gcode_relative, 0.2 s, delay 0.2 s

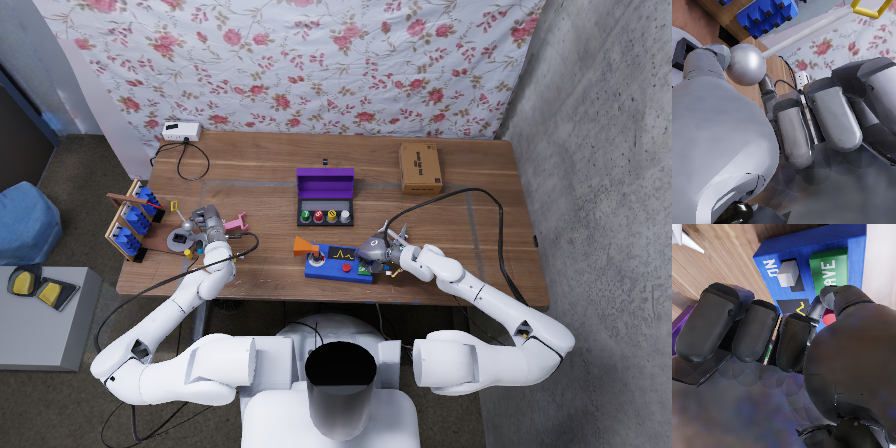R 384 -103 79, 0 -1 -100, -85 -52 0, 0, tips -48 -160 222, -50 -164 224, -21 -142 134, -1 -145 130, 17 -145 120. L 493 470 142, 17 97 -18, 98 -15 10, 35, tips -78 145 216, -79 193 217, -35 150 115, -16 152 116, 7 158 113. Camera -142 16 1306, 49 -2 -87, 0 -100 2

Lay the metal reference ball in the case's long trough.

T2 G91 G1 X7.0 Y-19.8 Z11.1 A-4.4 B2.0 C-0.5 S0.0
